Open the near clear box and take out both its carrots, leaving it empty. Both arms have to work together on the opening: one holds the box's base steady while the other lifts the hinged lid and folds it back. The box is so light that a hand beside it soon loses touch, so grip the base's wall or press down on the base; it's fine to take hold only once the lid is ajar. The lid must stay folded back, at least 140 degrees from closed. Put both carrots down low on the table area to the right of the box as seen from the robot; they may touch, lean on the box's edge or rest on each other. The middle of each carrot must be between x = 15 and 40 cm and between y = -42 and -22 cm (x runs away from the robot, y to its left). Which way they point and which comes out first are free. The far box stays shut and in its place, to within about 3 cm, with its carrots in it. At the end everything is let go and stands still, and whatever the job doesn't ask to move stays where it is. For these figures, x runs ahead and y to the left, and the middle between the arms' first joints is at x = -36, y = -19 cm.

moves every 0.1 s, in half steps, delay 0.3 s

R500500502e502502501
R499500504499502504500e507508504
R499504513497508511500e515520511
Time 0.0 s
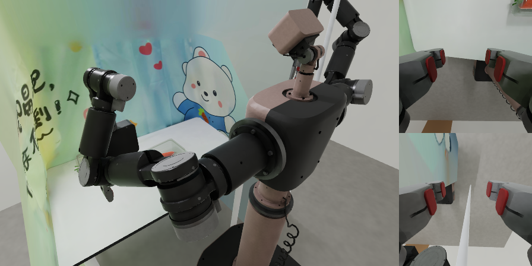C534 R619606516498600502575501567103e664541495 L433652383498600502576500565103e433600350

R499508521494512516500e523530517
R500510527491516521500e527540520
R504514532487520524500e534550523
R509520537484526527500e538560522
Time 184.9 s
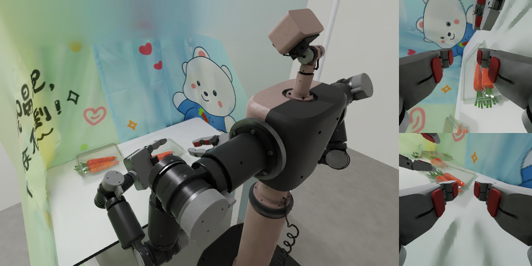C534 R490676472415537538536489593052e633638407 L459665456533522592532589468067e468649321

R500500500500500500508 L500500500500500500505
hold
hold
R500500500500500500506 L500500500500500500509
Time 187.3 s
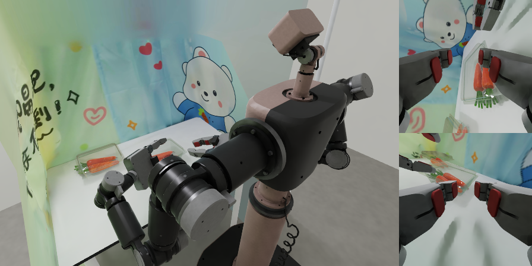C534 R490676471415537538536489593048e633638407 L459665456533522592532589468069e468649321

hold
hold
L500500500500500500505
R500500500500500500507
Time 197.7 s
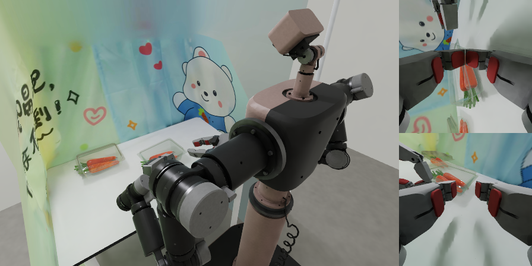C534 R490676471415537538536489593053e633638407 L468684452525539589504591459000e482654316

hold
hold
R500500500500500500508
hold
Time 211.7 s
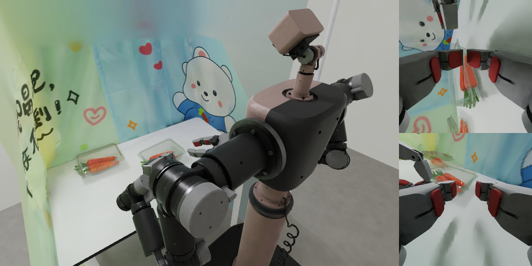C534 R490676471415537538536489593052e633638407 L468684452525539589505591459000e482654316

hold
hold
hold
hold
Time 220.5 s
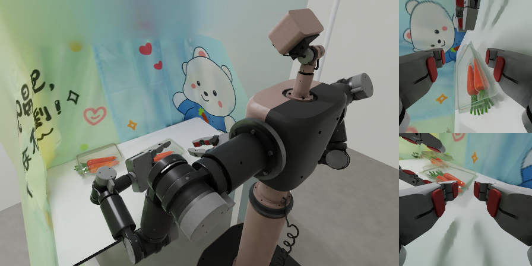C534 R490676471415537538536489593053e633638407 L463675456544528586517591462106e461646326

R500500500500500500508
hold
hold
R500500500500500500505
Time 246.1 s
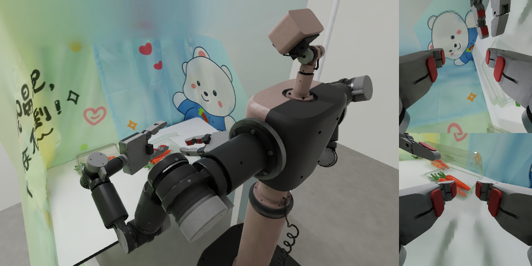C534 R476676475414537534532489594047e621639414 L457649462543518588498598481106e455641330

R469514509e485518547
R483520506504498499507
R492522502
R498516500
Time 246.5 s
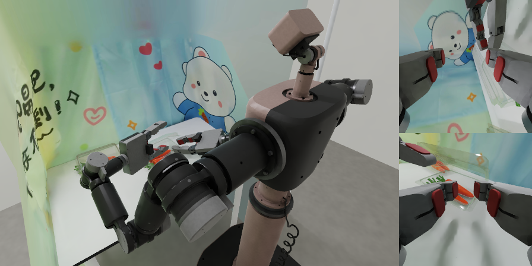C534 R467676477413537532531490595049e614640421 L457649462543518588498598481106e455641330

R500506500500500500508
hold
R500500500500500500505
hold
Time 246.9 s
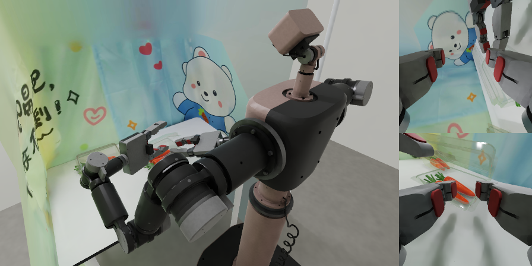C534 R466680477413537532531490595049e614642425 L457649462543518588498598481106e455641330

hold
R500502500500500500505
hold
R500500500500500500506
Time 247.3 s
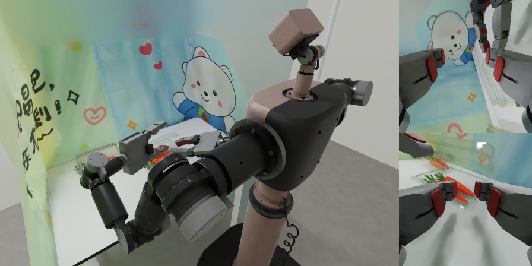C534 R466680477413537532531490595052e614642425 L457649462543518588498598481106e455641330

hold
hold
R500500500500500500505
hold
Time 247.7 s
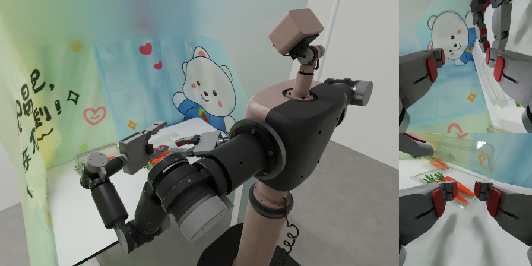C534 R466680477413537532531490595049e614642425 L457649462543518588498598481106e455641330

R500500500500500500505
hold
hold
R500500500500500500508
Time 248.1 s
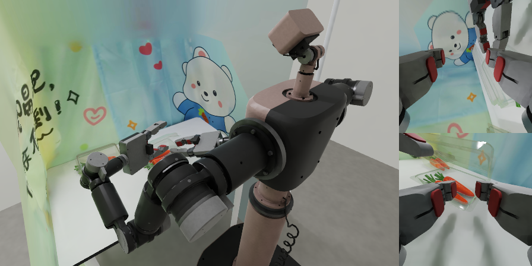C534 R466680477413537532531490595051e614642425 L457649462543518588498598481106e455641330

hold
hold
R500504500500500500506
R500508500
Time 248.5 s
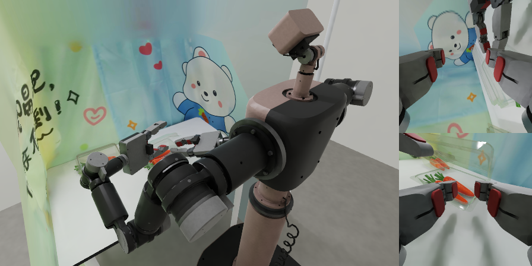C534 R466680477413537532531490595048e614642425 L457649462543518588498598481106e455641330

R500506500
hold
hold
hold
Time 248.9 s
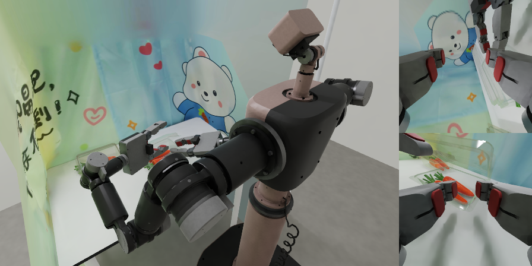C534 R466680477413537532531490595050e614642426 L457649462543518588498598481106e455641330

hold
hold
hold
hold
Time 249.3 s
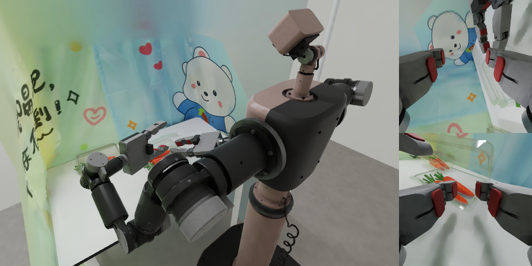C534 R466680477413537532531490595050e614642426 L457649462543518588498598481106e454641331

R500502500 L494490508
R500506500 L487482513
L479474524
L474470529500498498500
L466464537494488493500
L459462543489480490500
Re505506511 L454462550489478488500
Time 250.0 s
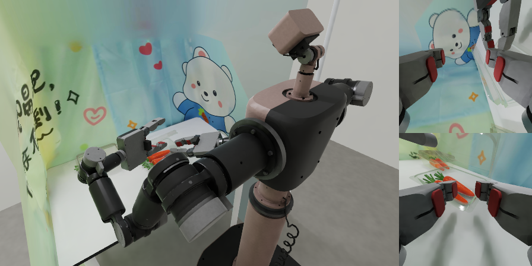C534 R465681477413536532531490595050e614642427 L454646466543518588499598481106e452639334

Re505506511 L448466556487476489500
L443472561485476489500
L441478564483476490500
L440490566481476490500
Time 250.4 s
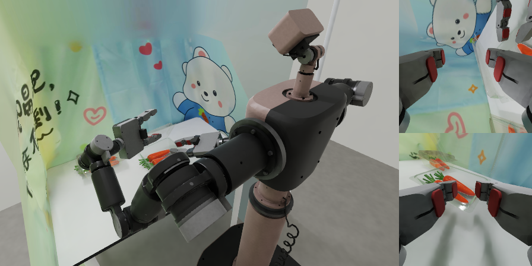C534 R465681477413536532531490595051e614643427 L444639475531523592510596473106e450635339

L440496566481476490500
L442506565481476490500
L441512564481478490500
L453522552479480491500
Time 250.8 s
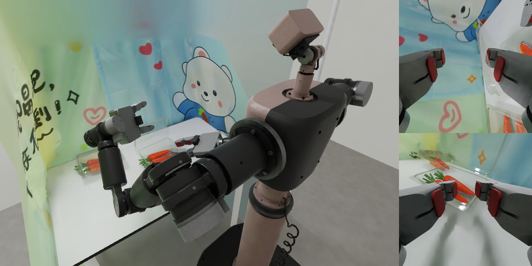C534 R465681477413536532531490595051e614643428 L429636490514535593527589462106e448626352

L458528541478482493500
L502526493478488493500
Re505506511 L541522447478492493500
Re505506511 L552534434474492494500
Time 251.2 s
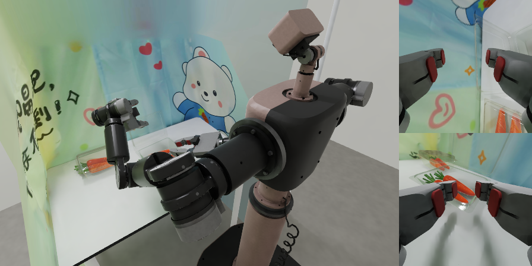C534 R465681477413536532531490595051e615643428 L418642501503549587540579454106e448616363

L550536436472490494500
L549538439471490492492
L548544441469490491492e503488514
L546548444467490491500e503476520
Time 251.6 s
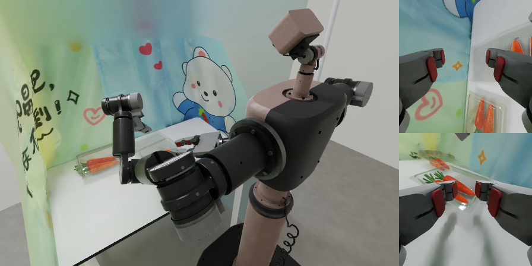C534 R465681477413536532531490595051e615644429 L427648489500564576548567444106e450614366

L544550444467490491494
L540550451467490491492
L535548459469490491510
L531542466473490492493
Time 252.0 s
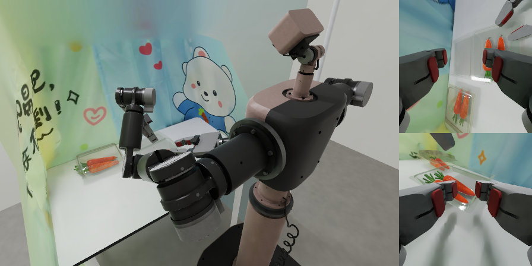C534 R465681477413536532531490595051e615644429 L437659476500581559557548434080e452611370

L527540469476492493500
Re505506511 L521534476478494495510
Re505506511 L516528482483494496500
L510512489491496498507
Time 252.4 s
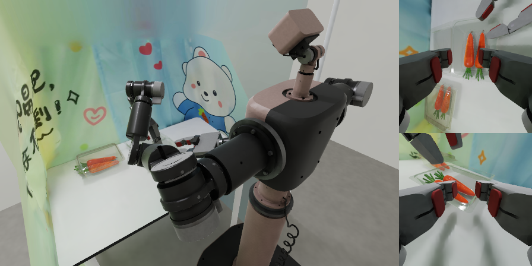C534 R465681477413536532531490595051e615644430 L443669468501592540565530430086e455604376

hold
hold
L500500502500500500509
hold
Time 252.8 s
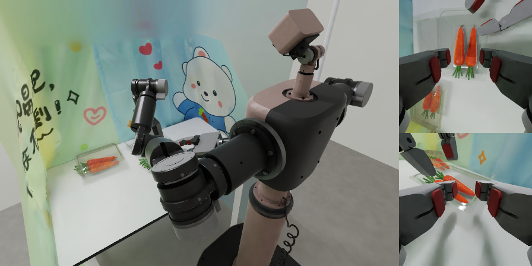C534 R465681477413536532530490595051e615644431 L446673465502595532567523429074e458600379

hold
L500500500500500500505
hold
L500500500500500500505
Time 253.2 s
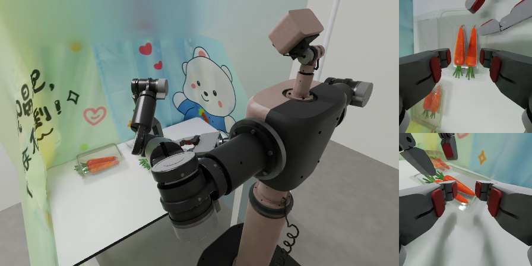C534 R465681477413536532531490595051e615644431 L446673465502595532567523429083e458600379

hold
hold
L500500500500500500509
hold
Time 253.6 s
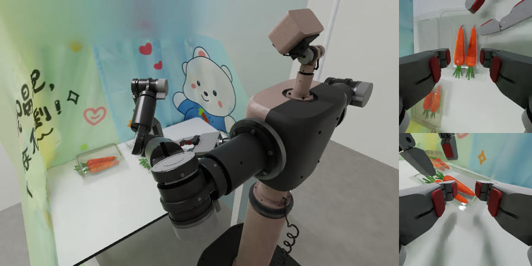C534 R465681477413536532531490595051e615644431 L446673465502595532567523429073e458600379

hold
L500500500500500500507
hold
L500500500500500500505
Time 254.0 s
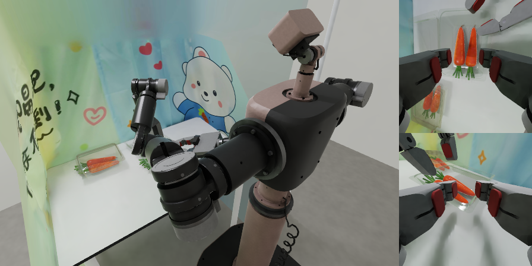C534 R465681477413536532531490595051e615644431 L446673465502595532567523429080e458600379

L500500500
hold
L500500500500500500508
hold
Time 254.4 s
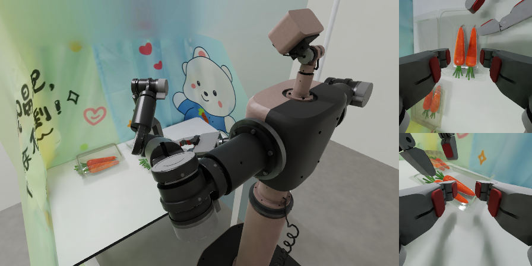C534 R465681477413536532531490595051e615644431 L446673465502595532567523429074e458600379

hold
L500500500500500500508
hold
hold
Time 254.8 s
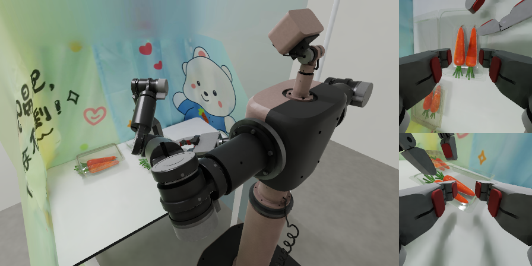C534 R465681477413536532531490595051e615644431 L446673465502595532567523429083e458600379

hold
hold
L500500500500500500506
hold
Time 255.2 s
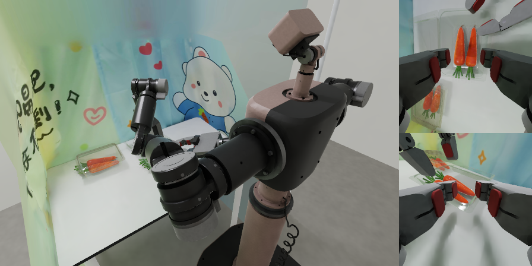C534 R465681477413536532531490595051e615644431 L446673465502595532567523429074e458600379

hold
L500500500500500500509
hold
hold
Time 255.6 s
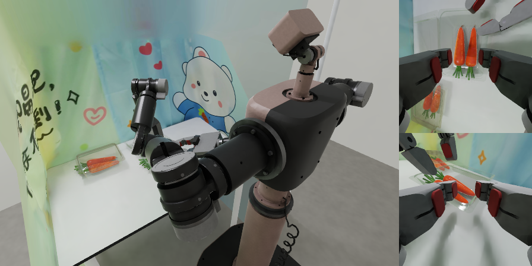C534 R465681477413536532531490595051e615644431 L446673465502595532567523429083e458600379

L500500500500500500505
hold
L498500500500500500505
hold
